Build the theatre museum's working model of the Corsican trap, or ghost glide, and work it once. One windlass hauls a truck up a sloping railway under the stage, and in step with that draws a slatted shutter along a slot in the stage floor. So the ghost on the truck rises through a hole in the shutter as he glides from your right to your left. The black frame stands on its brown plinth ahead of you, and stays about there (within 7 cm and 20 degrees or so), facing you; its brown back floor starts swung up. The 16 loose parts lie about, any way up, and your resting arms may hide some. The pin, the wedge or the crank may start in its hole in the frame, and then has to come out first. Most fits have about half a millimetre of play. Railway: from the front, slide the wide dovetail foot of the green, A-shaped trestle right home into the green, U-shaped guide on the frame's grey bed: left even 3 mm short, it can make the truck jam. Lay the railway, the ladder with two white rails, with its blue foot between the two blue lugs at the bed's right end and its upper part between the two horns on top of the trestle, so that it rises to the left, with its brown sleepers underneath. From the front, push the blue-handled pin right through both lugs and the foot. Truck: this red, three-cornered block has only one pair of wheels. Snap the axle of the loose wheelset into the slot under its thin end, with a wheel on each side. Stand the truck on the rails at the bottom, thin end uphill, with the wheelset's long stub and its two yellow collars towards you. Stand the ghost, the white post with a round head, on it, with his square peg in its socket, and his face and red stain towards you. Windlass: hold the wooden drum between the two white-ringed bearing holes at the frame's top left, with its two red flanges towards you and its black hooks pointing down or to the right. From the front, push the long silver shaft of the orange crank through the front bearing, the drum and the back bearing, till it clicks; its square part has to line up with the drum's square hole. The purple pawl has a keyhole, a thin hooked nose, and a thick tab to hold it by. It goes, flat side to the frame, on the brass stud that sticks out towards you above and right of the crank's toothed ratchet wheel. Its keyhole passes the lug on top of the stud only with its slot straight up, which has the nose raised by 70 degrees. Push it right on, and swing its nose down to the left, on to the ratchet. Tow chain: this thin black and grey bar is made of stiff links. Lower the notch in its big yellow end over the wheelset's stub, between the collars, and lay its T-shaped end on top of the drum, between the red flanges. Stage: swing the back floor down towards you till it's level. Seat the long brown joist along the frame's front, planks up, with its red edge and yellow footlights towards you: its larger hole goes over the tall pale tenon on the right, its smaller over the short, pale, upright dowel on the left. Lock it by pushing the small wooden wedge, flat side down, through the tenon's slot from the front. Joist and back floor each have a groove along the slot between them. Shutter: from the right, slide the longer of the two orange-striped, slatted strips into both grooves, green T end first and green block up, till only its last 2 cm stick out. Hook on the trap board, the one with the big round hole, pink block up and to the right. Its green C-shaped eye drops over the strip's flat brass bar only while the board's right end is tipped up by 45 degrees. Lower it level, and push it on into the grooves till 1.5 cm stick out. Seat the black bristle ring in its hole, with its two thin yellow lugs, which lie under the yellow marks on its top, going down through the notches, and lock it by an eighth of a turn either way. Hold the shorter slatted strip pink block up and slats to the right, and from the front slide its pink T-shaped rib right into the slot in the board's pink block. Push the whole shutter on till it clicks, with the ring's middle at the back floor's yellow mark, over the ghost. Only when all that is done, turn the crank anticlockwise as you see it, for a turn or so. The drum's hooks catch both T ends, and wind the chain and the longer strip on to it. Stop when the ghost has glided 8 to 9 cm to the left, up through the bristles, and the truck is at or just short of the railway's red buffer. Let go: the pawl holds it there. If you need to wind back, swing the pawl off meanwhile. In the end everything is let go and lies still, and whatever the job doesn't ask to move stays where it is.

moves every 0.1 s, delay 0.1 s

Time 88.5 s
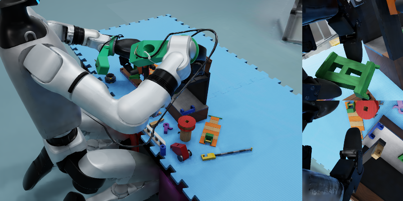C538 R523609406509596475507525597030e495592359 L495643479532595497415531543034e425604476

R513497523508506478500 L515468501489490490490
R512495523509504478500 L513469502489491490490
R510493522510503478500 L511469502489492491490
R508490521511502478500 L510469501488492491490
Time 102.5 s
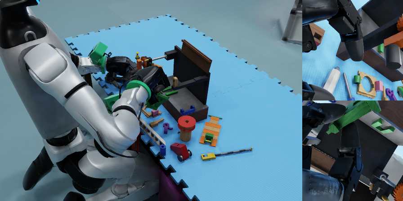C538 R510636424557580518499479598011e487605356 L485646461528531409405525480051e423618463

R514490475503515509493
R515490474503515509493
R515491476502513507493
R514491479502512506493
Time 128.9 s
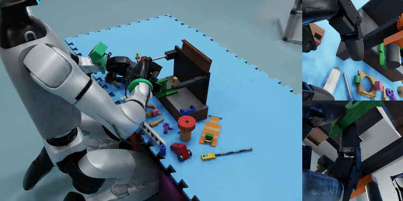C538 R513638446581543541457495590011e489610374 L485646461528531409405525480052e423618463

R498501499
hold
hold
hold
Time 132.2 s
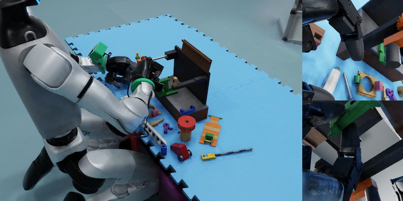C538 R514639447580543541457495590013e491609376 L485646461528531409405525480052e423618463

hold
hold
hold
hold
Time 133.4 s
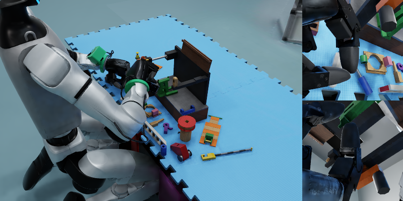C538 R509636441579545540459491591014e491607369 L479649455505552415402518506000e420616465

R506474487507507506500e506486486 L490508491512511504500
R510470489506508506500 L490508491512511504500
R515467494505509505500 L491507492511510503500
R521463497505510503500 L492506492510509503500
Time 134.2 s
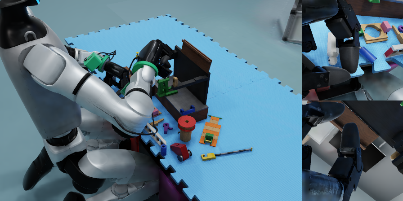C538 R522616437584548527481479596014e495598365 L473654450483572432406508532000e417615467

R532487489500513505500 L494503493510510501500
R534494484499513505500 L495503493510510501500
R534502478498514507500 L495503493510510501500
R534505475498515508500 L496502494510510500500
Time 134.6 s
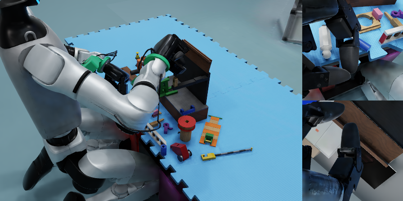C538 R530614433583553515495480598014e496596365 L471655448475578442409503542000e416615467

R523503483499510505500 L498500496507507499500
R521506481499510506500 L499500497507506499500
R522510478499511507500 L499500496508507499500
R524514474499512508500 L499500495509508499500
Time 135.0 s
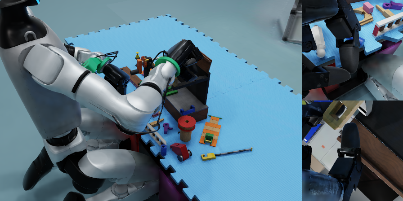C538 R538618425579561502511483598014e496595363 L470655446471583453414499552000e417614467

R522516474499512508500 L500500494509509499500
R518518475498511509500 L500500494509508498500
R516520475498511510500 L500501494509508498500
R514524476498511510500 L501501494508508498500
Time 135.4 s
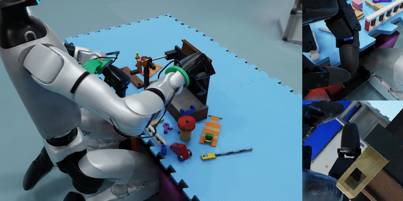C538 R543624418573568492524486596014e495596362 L470655444468587463420495559000e417614467

R511527476498511511500 L501501494508507498500
R508530476498511511500 L502500495507506498500
R505531476498511512500 L503499496507506497500
R504525482498509510500 L503500497505504498500
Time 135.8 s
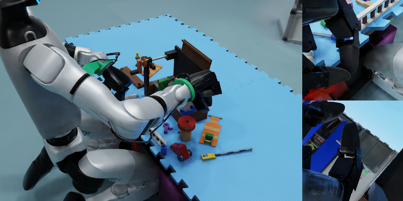C538 R545636408559578480538495592014e494598362 L470656442467591475425491566000e418615467

R502523483498508509500 L504499497506504498500
R500525482498508510500e494511501 L505499497506505497500
R499524483498508509500e494511500 L507498497508506496500
R500518486499507507500 L507498497508505496500
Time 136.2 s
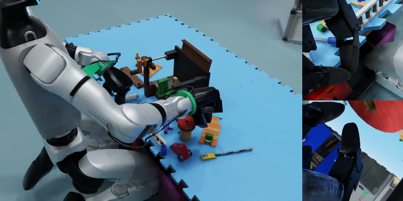C538 R543646403546584473547502588014e493601362 L471656441469594484429488569000e419615467

R503507491499504503500 L508497498508505495500
R502503495 L509496499508504495500
R502500498 L510496500508504495500
R502499499 L511495500509504495500
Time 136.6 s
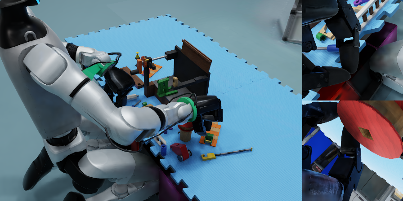C538 R544648401544585471550504587014e492603362 L473655441472596493432486572000e421615467

R502498499 L512495501509504494500
R501498499 L513495502509504493500
R501498500 L513495503509504493500
L514494503510503492500
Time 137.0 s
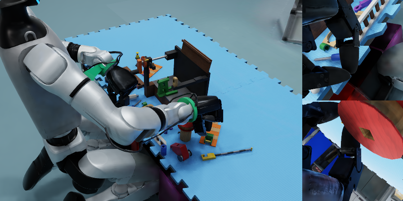C538 R544648401543585471550504586014e492603362 L477654441479598506436481574000e424614467

L515493503510503491500
L516493504511503491500
L516493505510503491500
L516494504510503491500
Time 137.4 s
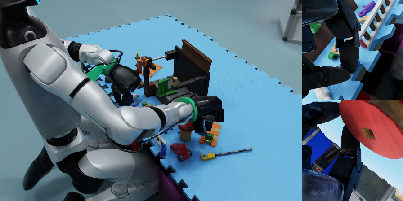C538 R544648401543585471550504586014e492603362 L481652443488598519437478575000e426614467

L515494503508502492500
L514495503508502492500
L513495502507502492500
L512496502507502493500
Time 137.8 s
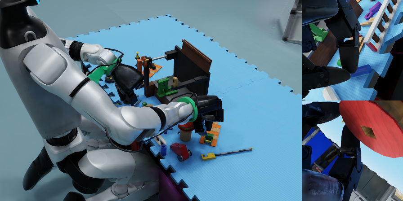C538 R544648401543585471550504586014e492603362 L485651444496596529438476574000e428614467

L513495501507503493500
L514495501507503492500
L516497501508504491500
L516498501509504490500
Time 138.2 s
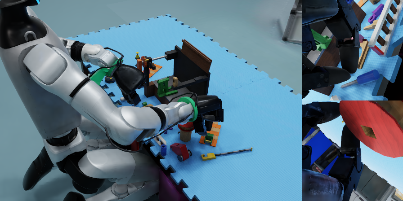C538 R544648401543585471550504586014e492603362 L488651444505593536439474575000e430613467

L518498502512506489500
L518498502513507489500
L514497502509505492500
L512497502508505492500
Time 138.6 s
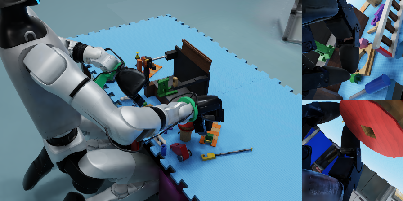C538 R544648401543585471550504586014e492603362 L493651445518587547442471576000e432613466

L512497501507505492500
L513497502508505492500
L510497501506503494500
L510496501506503494500
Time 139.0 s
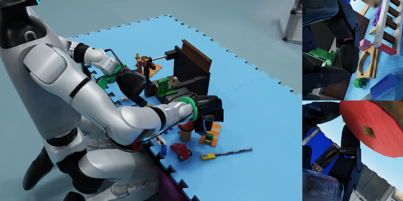C538 R544648401543585471550504586014e492603362 L496651445526581552445468577000e433613466

L511495501507504493500
L512495501507505493500
L509496501505503495500
L507496501502501496500
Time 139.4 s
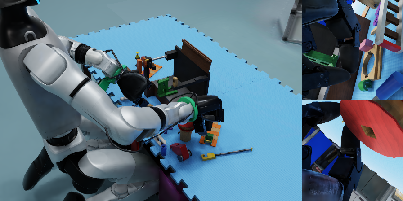C538 R544648401543585471550504586014e492603362 L498651445533576556447466578000e434613466

L505496500
L505496500
L504496500
L504497500
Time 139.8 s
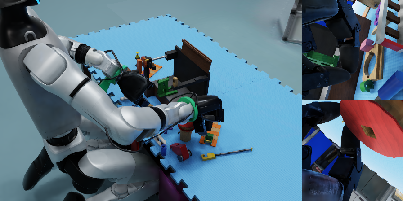C538 R544648401543585471550504586014e492603362 L498651445534576556447466578000e434613466

L503497501
L502497501e502496503
L501498501
hold
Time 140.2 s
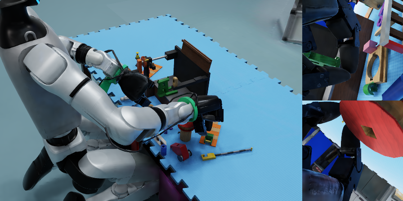C538 R544648401543585471550504586014e492603362 L500649445536574556446467578000e435612466

L498502499
hold
hold
L503500500504503498500
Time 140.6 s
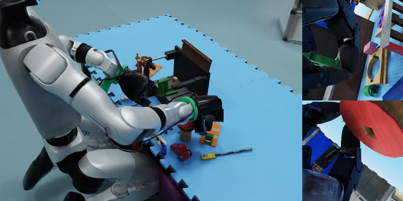C538 R544648401543585471550504586014e492603362 L499650445535575556447467578000e435612466

L508498501507506495500
L511497503510508493500
L512497503511509493500
L512497503512509493500e511489506
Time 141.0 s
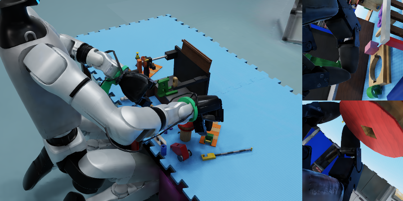C538 R544648401543585471550504586014e492603362 L502649445544568559451464579000e437610466

L512496504513509492500e512487506
L510497502511509492500
L508499503510508494500
L507498504508506495500
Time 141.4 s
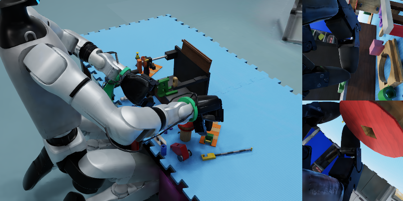C538 R544648401543585471550504586014e492603362 L505648445554558561455459579000e440608467

L507496504508506495500e509488504
L508495503508506495500e511487504
L507497503508506496500
L505500503507505497500
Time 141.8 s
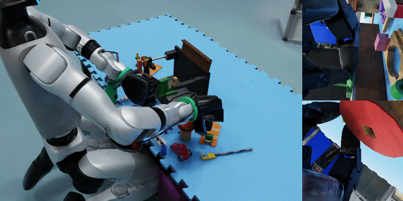C538 R544648401543585471550504586014e492603362 L508647446563549561459454579000e443605468

L506498503507505496500
L507495503507505495500e509489502
L506495503505503496500e508489502
L502499503
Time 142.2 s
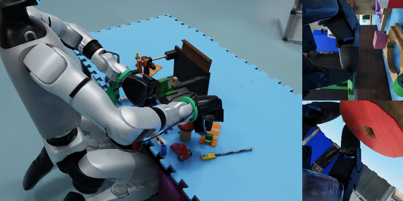C538 R544648401543585471550504586014e492603362 L510646445569541559463450578000e444603468

L500502505
L502499504
L502499505
L501499503
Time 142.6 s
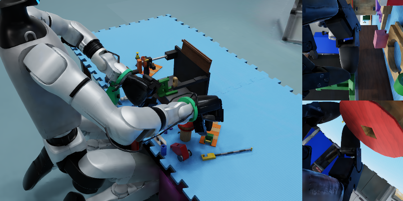C538 R544648401543585471550504586014e492603362 L509646446569542560462450578000e445602469

L501498502
L501498501
hold
hold
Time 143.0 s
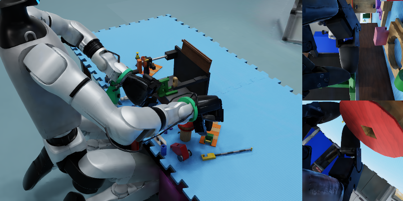C538 R544648401543585471550504586014e492603362 L510646446569541560462450577000e446601468

hold
L504499501
L507499503
L509500504
L509500505e510492497
L509500504e511491497
L507502504
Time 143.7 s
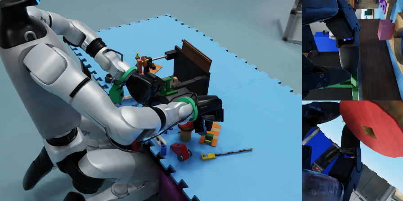C538 R544648401543585471550504586014e492603362 L513645447569540560462450577000e447600468

L505504504
L505502504
L506501504
L506500504
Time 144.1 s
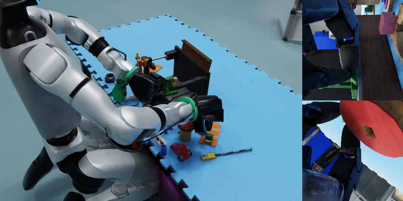C538 R544648401543585471550504586014e492603362 L515646448569541560462450578000e450599466

L507500504
L506500504
L504500502
L503500503e505495498
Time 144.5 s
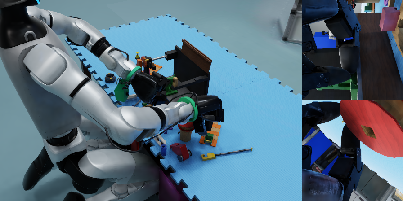C538 R544648401543585471550504586014e492603362 L517646449569541559463450578000e451599466

L502499503e504495499
L502499503
L502499503
L502499503
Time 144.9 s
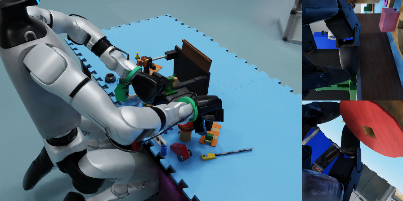C538 R544648401543585471550504586014e492603362 L517646448569542559463450578000e451598466

L502499503
L502499503
L502499503
L502499503
L502499503
L502499503
L502499503
R496501497504503504508 L494499499
R492503494508506509508 L487499495
R489503493511509512507 L480494496496497502500
R489502493511509512506 L477491496492498504500
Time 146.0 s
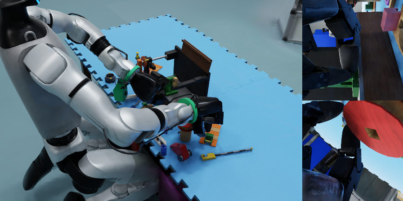C538 R542648399535590474555502584016e491603360 L514645448568542561461451578000e449597468

R490500493511508511505 L474483499488496505500
R491499493511508511505 L474476498487496505500
R491498493511507510505 L473473499488497505500
R490498494511507510505 L473473499490497504500
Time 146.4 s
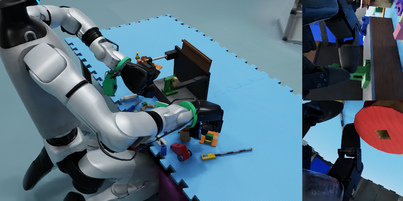C538 R539648397522596483562500578017e489603356 L505637451561552559458458580000e443592475

R490497493510506510505 L474474503493497504500
R489497494510506510505 L475475506495498503500
R489496494510505509505 L477480511497498503500
R488496494511505509505 L478484513498497503500
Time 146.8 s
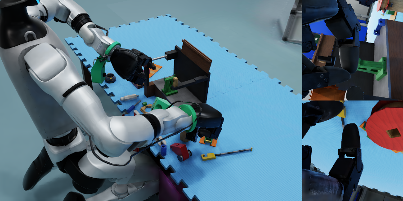C538 R535647395511599492567498574017e487602353 L498629454558557559456461581000e436585480

R488496494511505509500 L481489516500496503500
R487496495511505509500 L483492519500495503500
R485497497511504509500 L485498524501494504500
R484498497511504509500 L486501528502493505500
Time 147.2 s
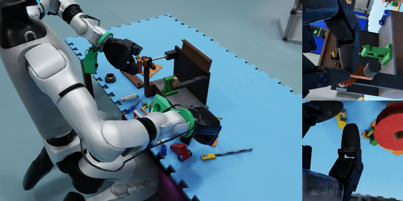C538 R530647392499600505573497568018e484602349 L491625463551558564451458577000e429580483

R482499499511504509500 L489504529502493505500
R482500500511504509500 L491507530502492505500
R481501502511503509500 L494509528501492504500
R481502502511503508500 L496509527501491504500
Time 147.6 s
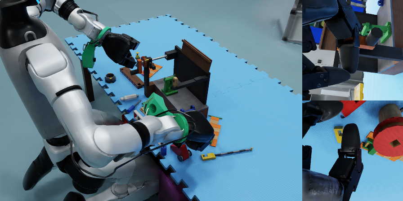C538 R524647392489598517577497564018e480602346 L489625473544557569447454571000e425578484

R480502504511503509500 L499512530501490504500
R480502506511503509500 L501516537502486504500
R479503509512503510500 L505518544503482504500
R479503509512503510500 L508517542502482503500
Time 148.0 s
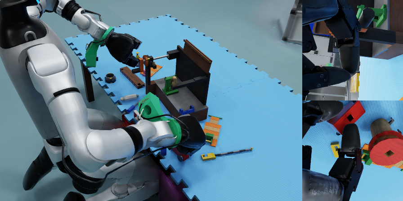C538 R519648393482594528579497561018e477603344 L490629480536558573442452566000e426579484

R480503509511503509500 L511518531499484502500
R482503509509503509500 L510518529499484502500
R487503506506502506500 L506511521499489501500
R492502503503501504500 L507509518499489501500
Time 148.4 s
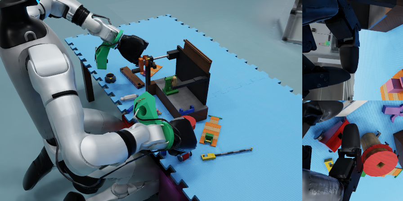C538 R513649397474588540581498558018e474605343 L494635490520558579433449554000e433583482

R496502500 L507510514498489501500
R496502500 L508512513498489502500
R496502499 L502507512499492502500
R496502499 L501506509499493502500
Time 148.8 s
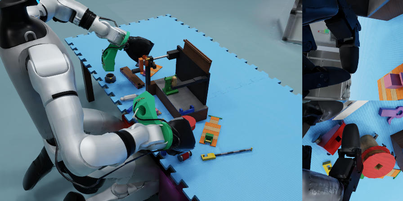C538 R512649397473587541582498558018e474605343 L498639493511559580428449548000e437586480

R497501500 L502506507498493501500e504509496
L503507507498493501500
L503505508499494501500
L503504507500494501500
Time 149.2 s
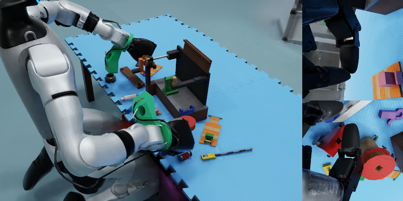C538 R512649397472587541582499558018e474605343 L499641494506562578426450545000e439589478

L503506506500494502500
L502506505499494501500
L500504505499496501500
L498501505500497501500
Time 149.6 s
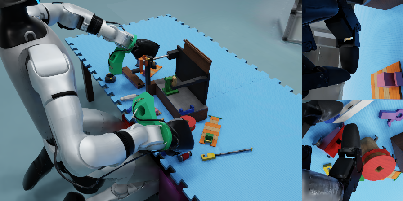C538 R512649397472587541582499558018e474605343 L500643495501562579424449541000e442590477

L498501503
L499501502
L499500502
L499500502
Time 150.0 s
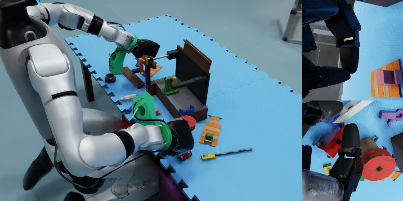C538 R512649397472587541582499558018e474605343 L500643496499562579424449540000e442591477

hold
hold
R500504502500502501500
R501507504499503502500
R500509505499503502500
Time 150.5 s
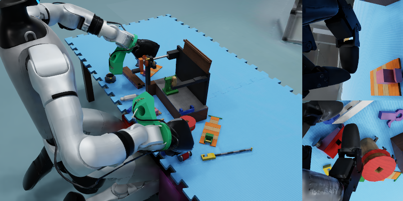C538 R511650398472586542583500556018e474606344 L500643496499562579424448540000e442591477

R499510503
R498509502
R499508502
R499508502
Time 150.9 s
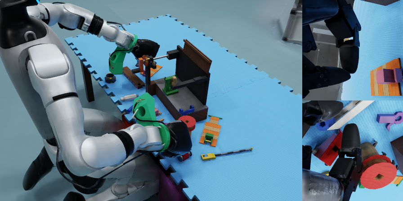C538 R511652399471586543584502554018e474608345 L500643496499562579424448540000e442591477

R499507502499499498494
R499505502499499498494
R500503502
R500503502
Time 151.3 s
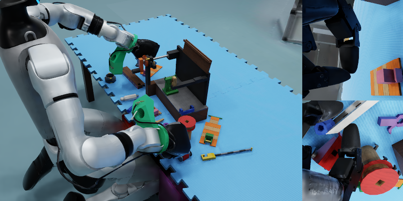C538 R510654400471586543584501554017e473609346 L500643496499562579424448540000e442591477

R500502501499499499484
R500502501499499499485
R500501501499499499491
hold
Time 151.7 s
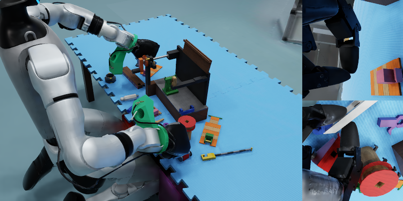C538 R510654400471586542584501554008e473609346 L500643496499562579424448540000e442591477

hold
hold
hold
hold
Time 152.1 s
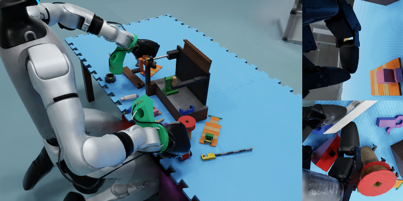C538 R510654400472586542584501555008e474609346 L500643496499562579424448540000e442591477

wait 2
R500494499 L494504497495498501540
R500488500 L488509493490496503540
R498483501502499501496 L483512489485494504540
R497481504504499502496 L482513486483494505529
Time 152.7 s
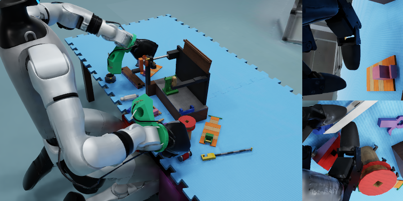C538 R510653400472587540583502555008e474608346 L497644496495566575424449540020e440590478

R492486507506498505496 L481512485483494505520
R488491510507497506496 L482511483482494505513
R486493512508496508496 L482509482483495505509
R484492515510495509496 L483508482483495504507
